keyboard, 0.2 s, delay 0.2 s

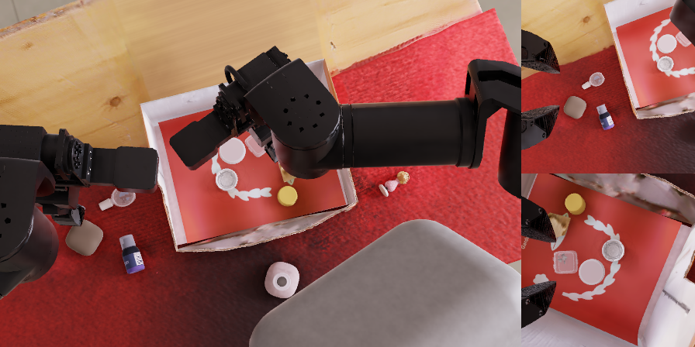R -1 1093 268, 0 100 0, -60 0 80, 50. L -243 976 160, -1 100 0, -6 -1 -100, 42. Camera 1158, 0 98 19, 100 0 0

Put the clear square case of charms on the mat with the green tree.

R> f18 s1 x2
